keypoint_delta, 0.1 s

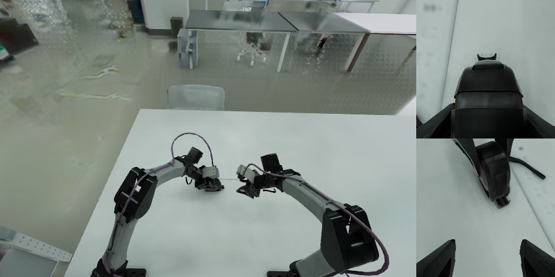R 165 732 405, -64 73 24, 37 2 93, 53. L 33 813 464, 67 74 1, 5 -4 -100, 49. Camera 869, 2 72 69, 100 -2 0

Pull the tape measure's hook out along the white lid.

R478516509495493489480493485 L458471501504496543511490458
